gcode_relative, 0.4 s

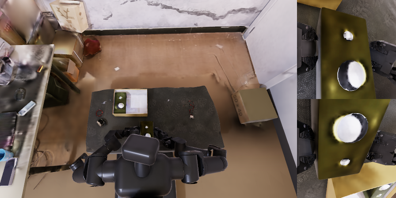R 272 -93 60, 54 48 -69, 81 -7 58, 0. L 278 47 57, 21 -55 -81, -97 -2 -23, 0. Camera 62 -24 1437, 35 -2 -94, -3 -100 1

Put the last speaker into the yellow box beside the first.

T1 G91 G1 X-0.8 Y3.9 Z22.8 A0.1 B-0.5 C-0.1 S0.0
T2 G91 G1 X-1.9 Y1.0 Z21.6 A0.0 B0.1 C-0.2 S0.0
